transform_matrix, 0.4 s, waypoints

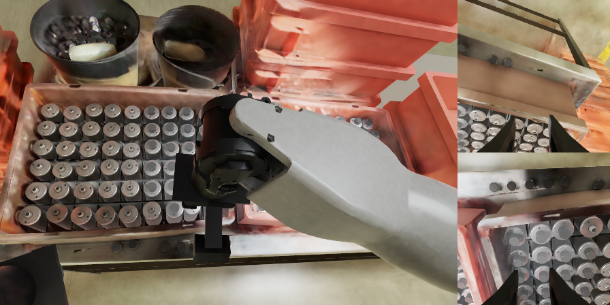R 510 79 180, 2 1 -100, 14 99 1, 28. L 418 298 183, 18 -2 -98, -23 97 -6, 29. Camera 392 141 602, 40 -24 -88, -14 -97 20
right matrix: -0.990 0.138 0.018 0.510 0.138 0.990 0.008 0.079 -0.017 0.011 -1.000 0.180; gripper: 0.028
left matrix: -0.957 -0.226 0.182 0.418 -0.233 0.972 -0.020 0.298 -0.172 -0.061 -0.983 0.183; gripper: 0.029

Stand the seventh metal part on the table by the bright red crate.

right matrix: -0.995 0.058 -0.085 0.527 0.058 0.998 0.008 0.127 0.085 0.003 -0.996 0.175
left matrix: -0.999 -0.012 0.051 0.420 -0.012 1.000 -0.009 0.308 -0.051 -0.009 -0.999 0.185
